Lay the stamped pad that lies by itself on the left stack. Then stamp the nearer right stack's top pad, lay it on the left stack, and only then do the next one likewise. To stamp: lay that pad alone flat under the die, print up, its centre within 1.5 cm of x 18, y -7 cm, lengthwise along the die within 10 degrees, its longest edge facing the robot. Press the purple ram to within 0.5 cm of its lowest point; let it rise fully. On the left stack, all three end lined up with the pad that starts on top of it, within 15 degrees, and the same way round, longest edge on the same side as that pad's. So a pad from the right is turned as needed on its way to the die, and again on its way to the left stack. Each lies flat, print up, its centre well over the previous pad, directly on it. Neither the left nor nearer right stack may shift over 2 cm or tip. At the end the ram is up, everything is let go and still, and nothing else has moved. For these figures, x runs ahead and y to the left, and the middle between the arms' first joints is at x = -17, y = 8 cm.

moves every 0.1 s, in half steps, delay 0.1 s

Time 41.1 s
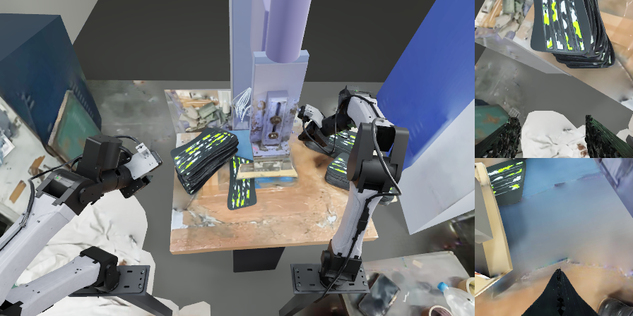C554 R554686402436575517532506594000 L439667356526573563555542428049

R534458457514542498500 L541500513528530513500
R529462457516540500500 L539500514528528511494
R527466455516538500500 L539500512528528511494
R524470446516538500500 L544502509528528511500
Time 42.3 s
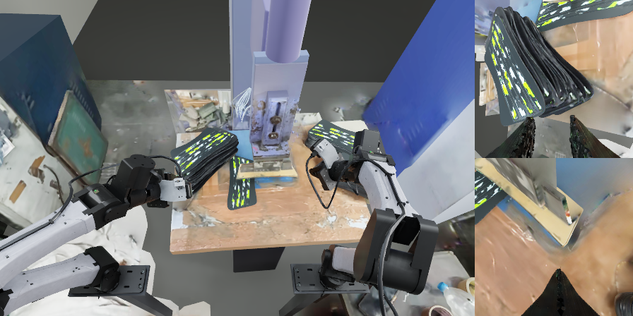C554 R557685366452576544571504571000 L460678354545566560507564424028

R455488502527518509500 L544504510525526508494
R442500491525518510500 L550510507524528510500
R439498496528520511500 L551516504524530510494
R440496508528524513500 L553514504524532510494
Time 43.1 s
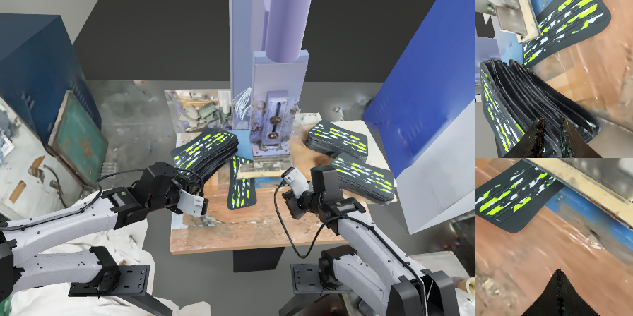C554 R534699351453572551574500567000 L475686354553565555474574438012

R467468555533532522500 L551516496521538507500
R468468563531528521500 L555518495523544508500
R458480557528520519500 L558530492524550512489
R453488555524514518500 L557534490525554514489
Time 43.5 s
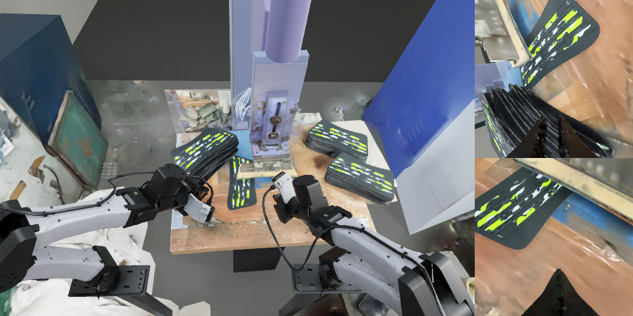C554 R529703354457570558579497562000 L481692353557565549458575449002

R456480566526514520500 L553532496521542507500
R455470577529514523500 L549532503515528500500
R458464582529512523500 L544528510511518495500
R460454586530510525500 L537524515508512492500
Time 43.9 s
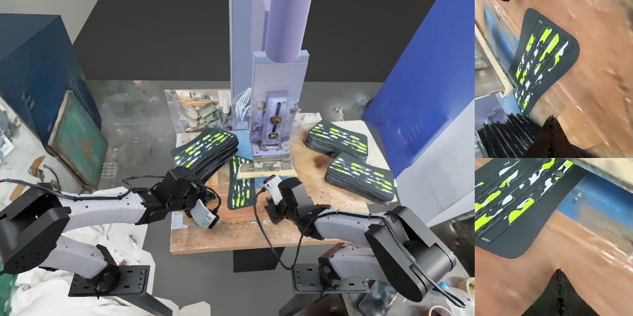C554 R526710357460571558580497559000 L485699354560567544447574459000

R467460576524508520500 L533516514508508492500
R477462560519506517500 L526504511508506492500
R486462545517506516500 L522502513508506492500
R491462534514506515500 L520504513506506492500
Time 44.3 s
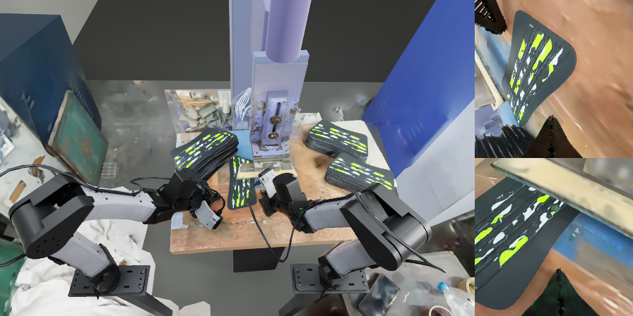C554 R522710364458566562581496559000 L488703355561566544446575462000

R492462529514504515500 L518510512504506493500
R492462529514504513500 L517508510502506493500
R492462529514504513500 L518504512504504493500
R492462529514504513500 L514504515504504493500
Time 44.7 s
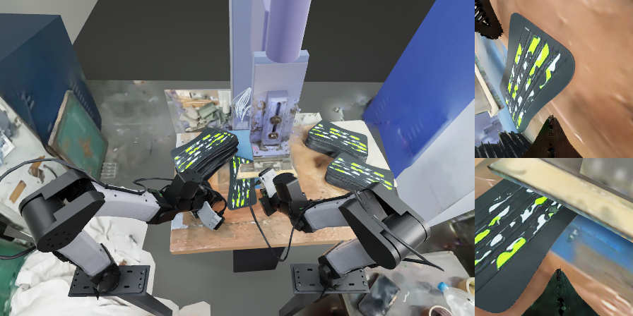C554 R522710364458566562581496558000 L490706356562565543446576463000

R492462529514504513500 L514504515505504495500
R492462529514504513500 L512498513505504495500
R489462528514504513500 L513492511505504495500
R486464525514502513500 L513488509504502493500
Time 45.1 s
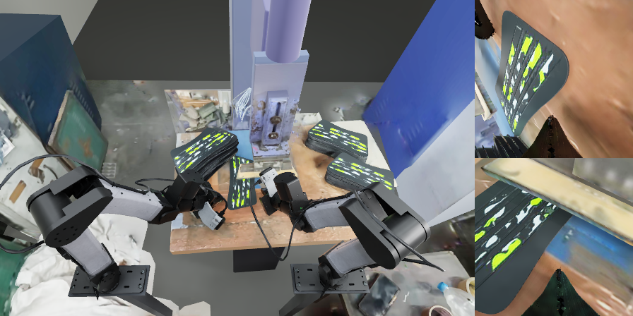C554 R522709365459565564582496557000 L490708357562566543446576463000

R485468521511502511500 L513490509504502493500
R488474516509502510500 L513490509502502493500
R490476515508500508500 L510492507503502495500
R489478513508500508500 L510492507503504495500
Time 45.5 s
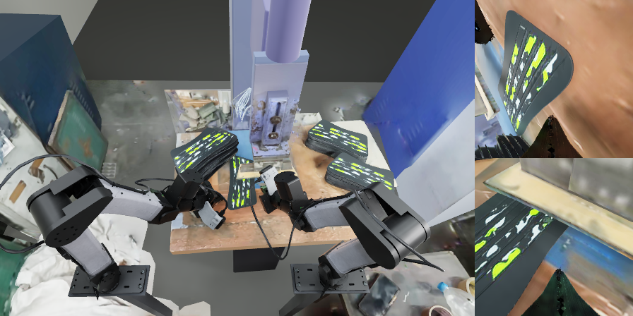C554 R522708366458564565582497557000 L490707357562565544446576463000

R489478513508500508500 L510492507503502495500
R491478513508500508500 L510492507503502495500
R491480513507500509500 L510492507503502495500
R491480513506500507500 L510492507503502495500
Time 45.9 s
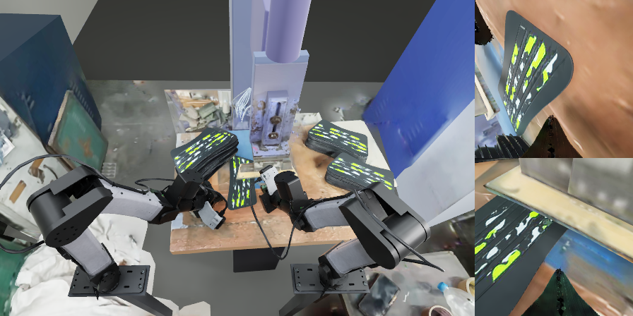C554 R522707366458563565582497557000 L490707357562565543446576463000

R491480511506500507500 L510492507503502495500
R491480511506500507500 L510494506
R491482511506500507500 L510492506
R491482511506500507500 L510494506
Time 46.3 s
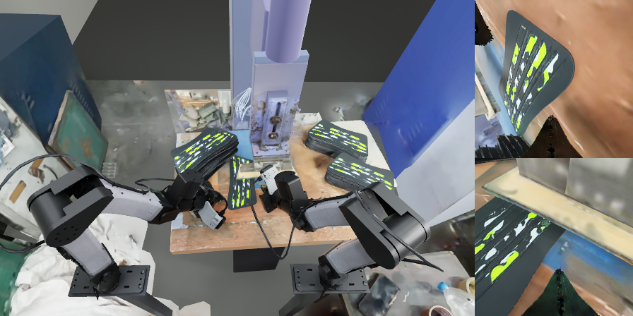C554 R522707366458563565582497557000 L490707357563564544447576464000

R491482511506500507500 L510494506
R490482509506500507500 L510494506
R490482509506500507500 L508492506
R490482509506500507500 L508492506
R492482508506500507500 L508492506
R492484508506500507500 L508492506
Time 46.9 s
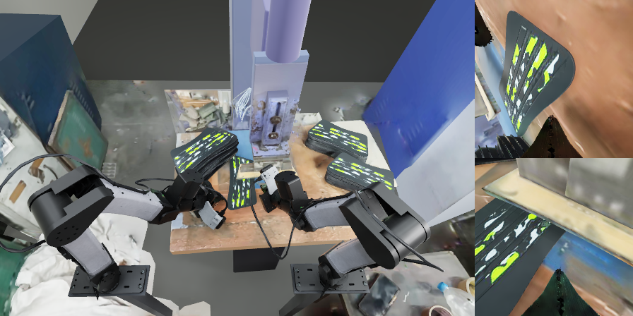C554 R522707367458562566582497556000 L491707357563564544447577464000

R492484508506500507500 L508492506
R492484508505500505500 L508494506
R492486508504500505500 L508494506
R493486506504500505500 L508494506
R493486506504500505500 L508492506
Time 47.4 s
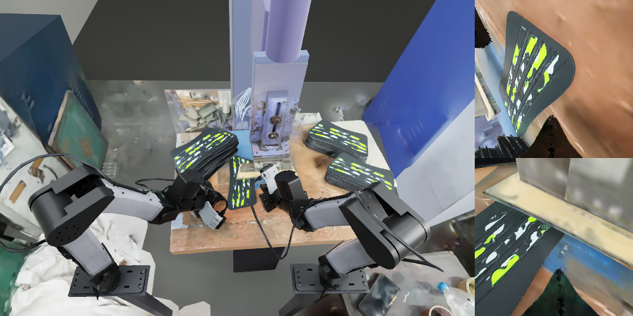C554 R522706367457562566582497556000 L491707357563564544447577464000

R493488506 L507492504
R493488506504500505500 L505492505
R493488506504500505500 L505494505
R493488506 L505494505
R495492512504500505500 L503498503
R495498520504500505500 L500504500
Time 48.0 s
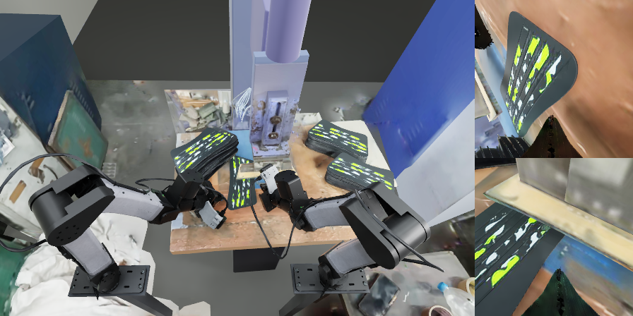C554 R522706367457562566583497556000 L491707358564564544447577464000

R497498518504500505500 L500504500
R494496514504500507500 L499510498
R491492513506498507500 L497514497
R492496508504498507500 L497518497
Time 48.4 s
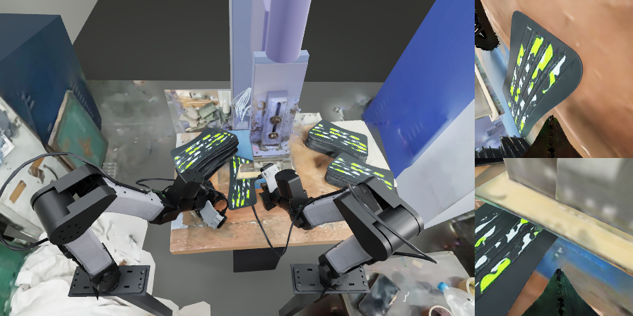C554 R522708369458562566583497556000 L492707358564563544448578465000

R494498508504498505500 L495520495
R491496507505498505500 L495518495
R493498504503498503500 L494518493
R492496502 L495516491
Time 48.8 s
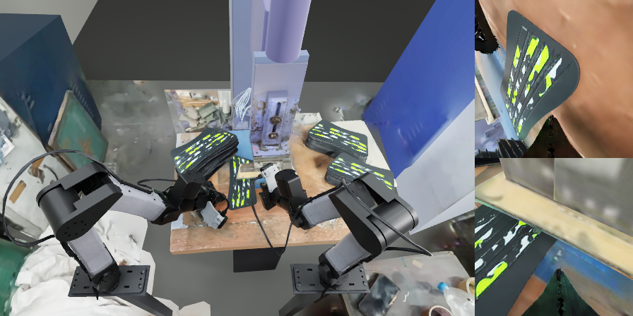C554 R522709370457561566583498556000 L492709359564562544448578465000

R490494501 L495514491
R486494502 L499514490
R482494503 L503512489
R485492504 L502512491
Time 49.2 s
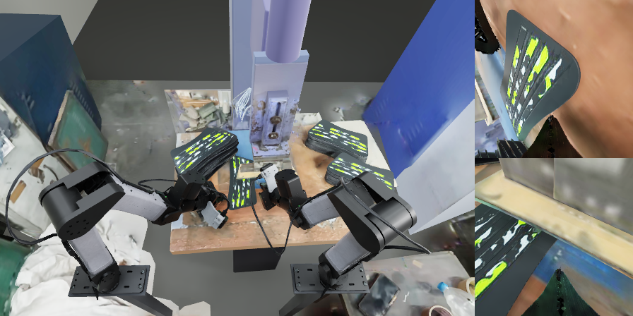C554 R522709370457561566583498556000 L492709359565562544449578465000

R486492502 L498508494
R488492501 L500506494
R490494501 L500506494
R490494501 L500506494
R490492501 L500506494
R490492501 L500506494
R490492501 L500506494
R490492501 L499506496
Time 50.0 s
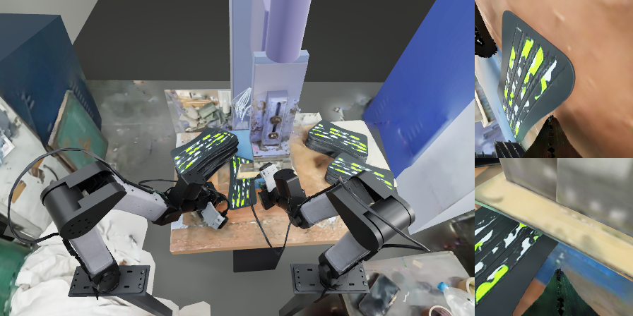C554 R521709370457561566583499556000 L493710359564563544448578465000

R490492501 L497504497
R490492501 L496504499
R492492502 L496504499
R497494503 L496504499
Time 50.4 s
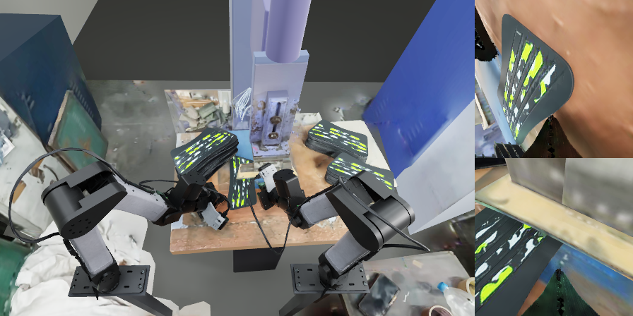C554 R520709370456561566583499556000 L493710358565562544448578465000

R499496502 L496504499
L496504499
L496504499
L496504499
L496504499
L496504499
L496504499
L496504499
L495504497
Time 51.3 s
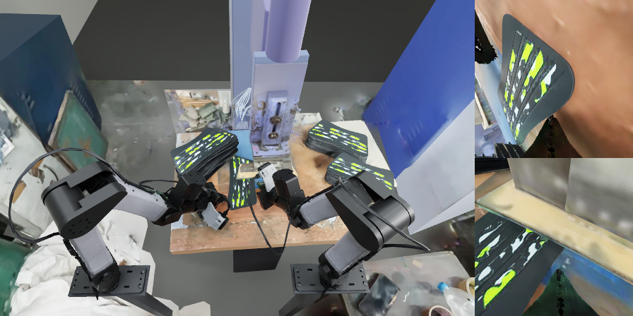C554 R520708370455560566583499556000 L493710358565563544448578465000

L498502499
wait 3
R502502499 L499502498
R504504501 L498504499
R508506500 L496506499
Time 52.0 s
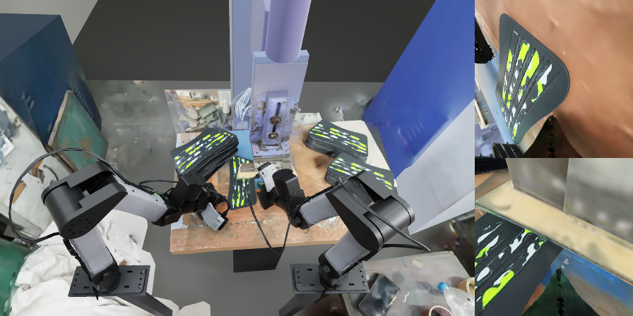C554 R520708370456560567583499556000 L492710358564563544448578465000

R510510499 L496508499
R510512497 L496508501
R509514493 L496510501
R509516493 L494512500
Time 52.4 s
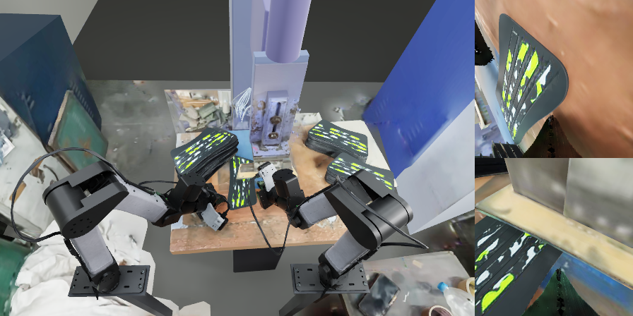C554 R519708371455559567583499556000 L493711358565562544449579465000

R500500500500500500500 L500500500500500500500
R500500500 L500500500
hold
R502500501
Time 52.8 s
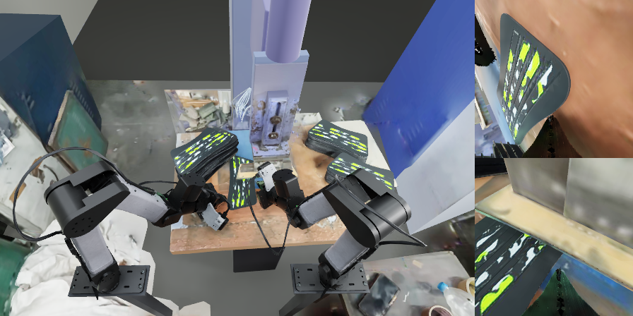C554 R519708371455558568583499556000 L493711358565561544449579465000

R508502500
R512504499
R516506498
R517508495
R517510493
R514514492
R511518489
R513524486
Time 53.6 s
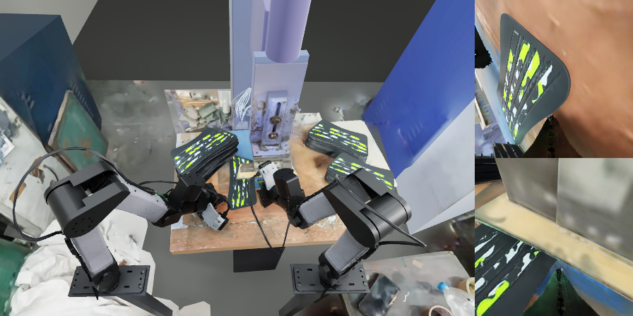C554 R519707372455557569583499555000 L493711358565561545449579465000

R513524486
R515524486
R514524484
R514526484
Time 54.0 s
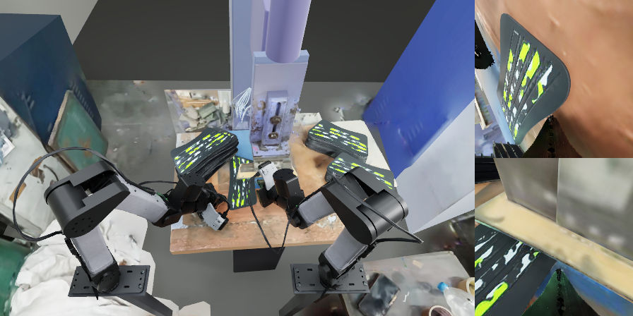C554 R519708372455556569583498555000 L493711358565561544449579465000

R514526484495498497500
R514526484495498497500
R514526484495498497500
R514526484495498497500
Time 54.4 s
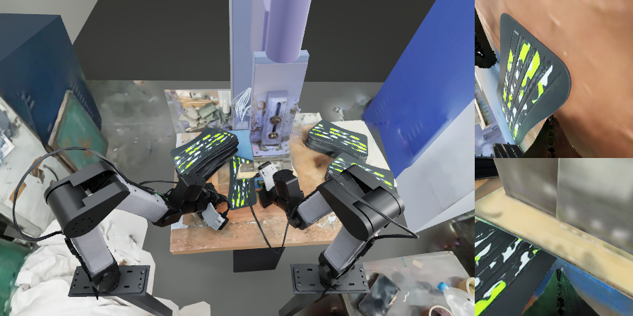C554 R519709372455556569583498555000 L493711358565562544449579465000

R514526484495498497500
R516526483495498497500
R516528481493498496500
R500500500500500500500
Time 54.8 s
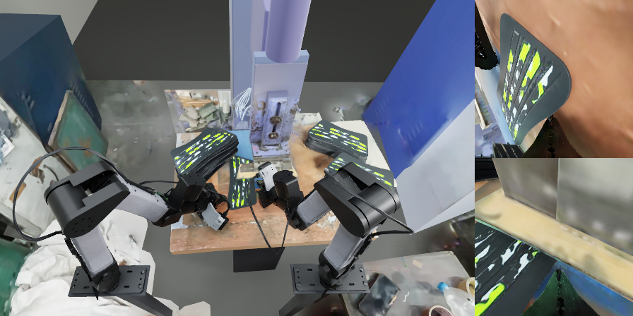C554 R519709373455555570583498555000 L493711358565562544449579465000

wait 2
R504500501
R510502491 L498502499
R516502481495500497500 L498504499
R520504474493500498500 L498506499
R524506466491500496500 L496508499
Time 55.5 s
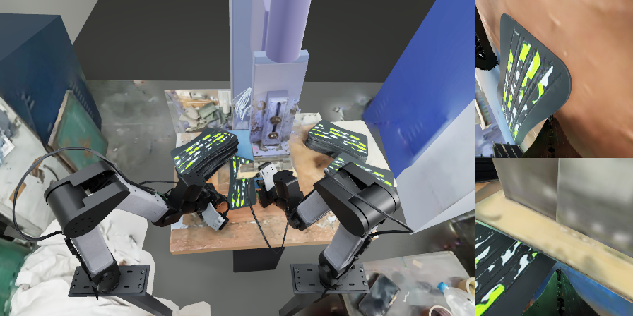C554 R519708373454554570583498555000 L493711358565562544449579465000

R525514464488500495500 L496508499
R525522462486498494500 L496510499499500502500
R521530463483498492500 L495510497
R519532466483498490500 L497510497
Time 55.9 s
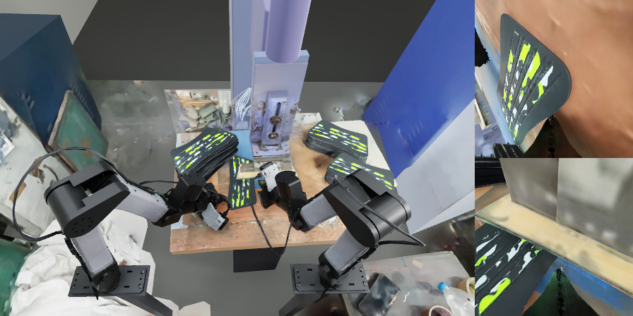C554 R520707371454554570583498555000 L493711358565562544449579465000

R517534470483498492500 L495510497
R514532475486498494500 L495510497
R509528479489498497500 L495510497
R503528482491498496500 L497510497
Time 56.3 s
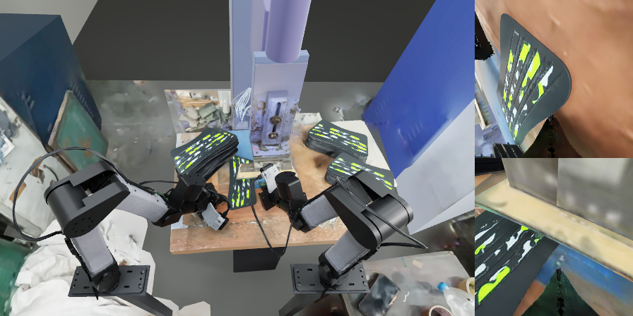C554 R521708370456557569583499555000 L493711358565562544449579465000

R498528484491498496500 L499510498
R490524488491498496500 L503510497
R490520488493496496500 L509510495
R495520489491496496500 L514510492
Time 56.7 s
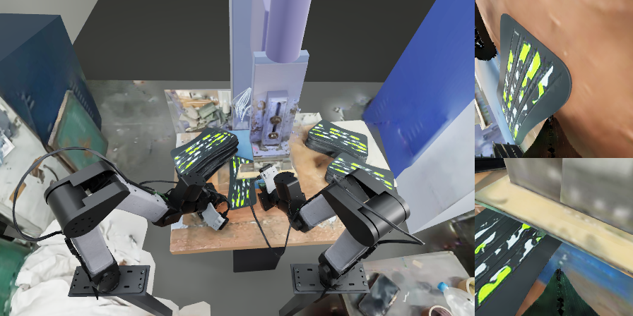C554 R520709370455558568583499555000 L493711358565562544449579465000

R504520486490494494500 L521510478
R508520485490490494500 L526510468
R512520482490486493500 L532510458
R511520480488484493500 L537510448496506499500
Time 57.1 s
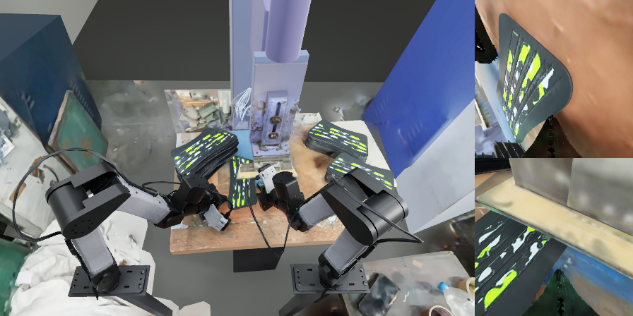C554 R519709370455558568583499556000 L494710358562562548448578465000

R510520476488480493500 L542512443493510498500
R508520471487478491500 L542514443491510498500
R507522467487476491500 L541514445491510498500
R509522466487476491500 L535514455493506498500
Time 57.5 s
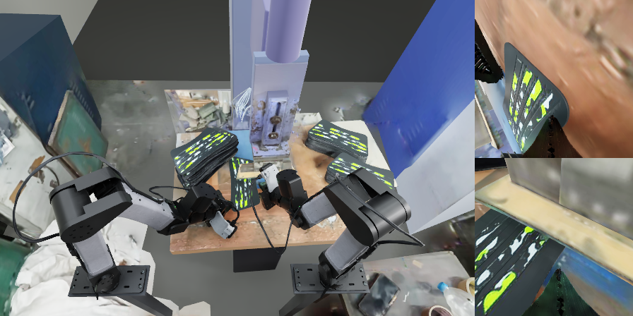C554 R521709370452559565580499560000 L499710351563562547448578466000

R509520466487476491500 L534514464
R509520466487476491500 L534514466
R509522464487476491500 L536512465
R507522465487476491500 L536512465
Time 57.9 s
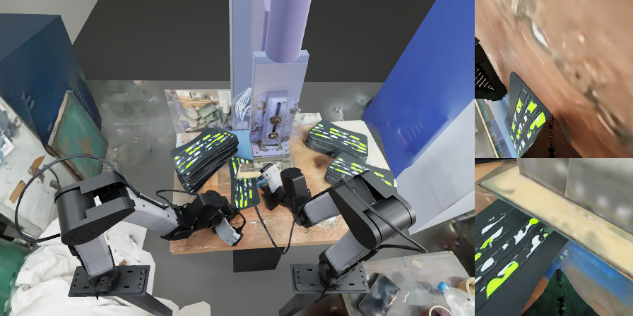C554 R521709369449560561576499565000 L504710346564562546448578466000

R507520465488476493500 L537512467496500499500
R508522462488474493500 L536510473
R508520460488472493500 L535510476
R508522460488470493500 L533508476499494498500
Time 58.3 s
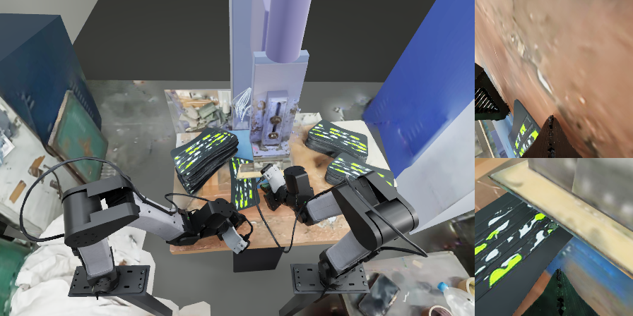C554 R522709368444561556570498571000 L510711340564563543447578466000

R505522459488470493500 L533508476500494500500
R505522457488470493500 L535508478
R504520455488470493500 L533508483
R504522455486472496500 L528508488499494498500
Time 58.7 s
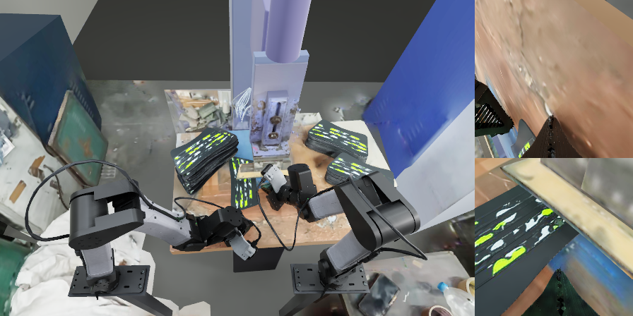C554 R522709367441562551564497577000 L514711336564563544447577465000

R504522455486474496500 L524508489499494498500
R503522458485480498500 L519508493
R503520458484480496500 L519508493
R505520457484482496500 L519508495
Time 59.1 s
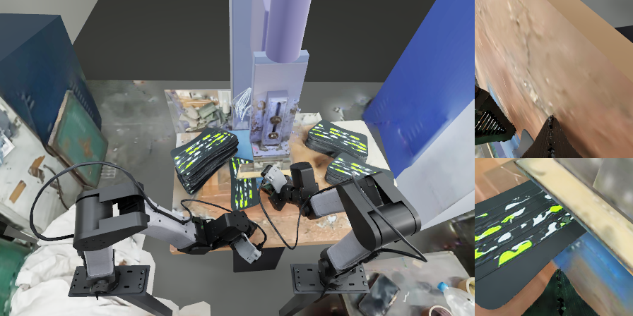C554 R522709366438562547557496582000 L517711335563564545448577464000

R505522457485480498500 L523508492
R504522455485480498500 L525508491
R505520457485482498500 L521508492
R503520460485486498500 L515508494
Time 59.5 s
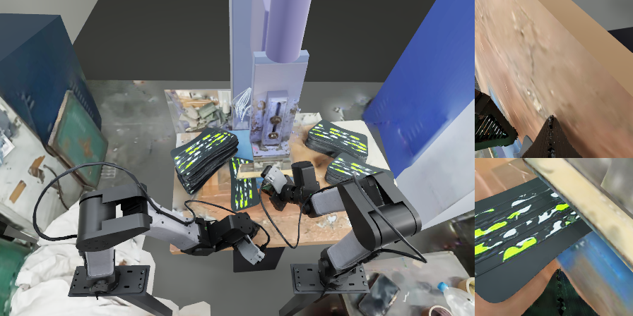C554 R522709366436563544554495584000 L519711334562564545448577464000

R504520462485488498500 L512508497
R504520462483490499500 L510508497
R504520462483490499500 L510508497
R504520462483492499500 L510508497
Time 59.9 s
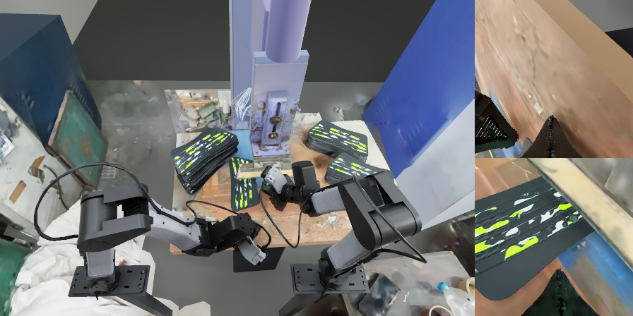C554 R522709366435563543552495585000 L520711334562564546448577464000

R504520462483492499500 L510508497
R504522462483492499500 L510508497
R504520462483492499500 L508508498
R504520462483492499500 L503508497
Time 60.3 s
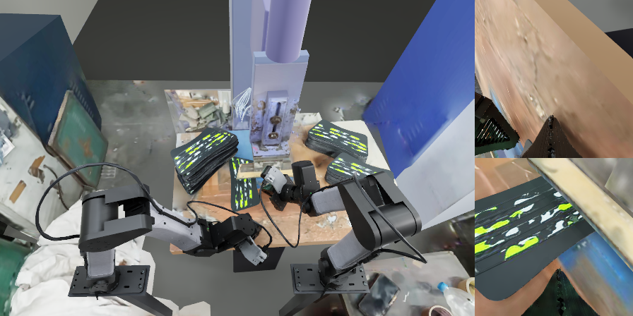C554 R522709365435563543552495585000 L521711334563563546449578464000

R504520462484492500500 L501508498
R504520462484492500500 L499508498
R504520462483492499500 L499508498
R504520462483492499500 L499508496
R504520462484492500500 L499508496
R504520462485492500500 L499508496
